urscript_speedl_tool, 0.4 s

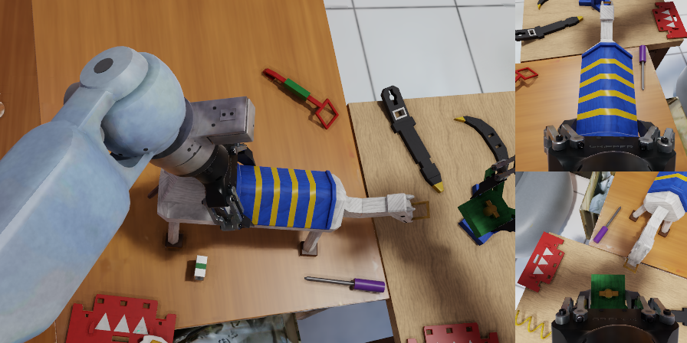R 410 704 222, -23 97 -12, -47 0 88, 48. L 102 759 248, 50 87 -1, -3 0 -100, 82. Camera 872, 13 93 35, 99 -14 0

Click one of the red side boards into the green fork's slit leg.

speedl(in_tool([0.000, 0.000, 0.000, 0.00, -0.01, 0.00]), a=5) # right
rq_move(248) # right
speedl(in_tool([-0.001, -0.002, -0.001, 0.00, 0.00, 0.00]), a=5) # left
rq_move(153) # left
